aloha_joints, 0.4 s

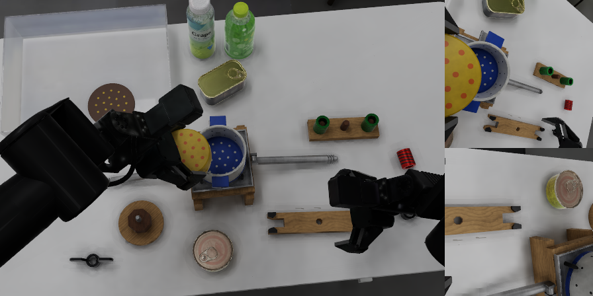R joints -35 -54 58 -92 -10 20 56, 418 -195 67, 0 52 -85, 100 -1 0, 106. L joints -56 37 -60 -98 35 59 -35, 508 59 190, 18 -56 -81, -93 -35 4, 88. Camera 217 14 1034, 33 -1 -94, -3 -100 0
[-0.980, 0.639, -1.052, -1.715, 0.618, 1.029, -0.610, 0.83, -0.616, -0.935, 1.017, -1.612, -0.171, 0.341, 0.975, 1.00]

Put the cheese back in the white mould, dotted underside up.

[-1.004, 0.641, -1.082, -1.715, 0.595, 1.025, -0.613, 0.77, -0.606, -0.917, 1.001, -1.613, -0.122, 0.355, 1.001, 1.00]
